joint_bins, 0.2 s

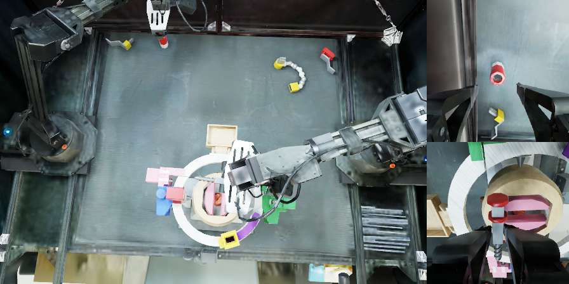R joints 20 10 -13 -7 82 -153, -134 -30 243, 5 20 -98, -99 10 -3, 13. L joints 52 27 -10 0 73 48, 373 187 95, 0 0 -100, -100 -7 0, 50. Camera -254 -10 1008, 27 1 -96, 4 -100 0

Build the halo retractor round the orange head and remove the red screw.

135 131 126 126 124 131 0 127 128 128 128 128 129 221
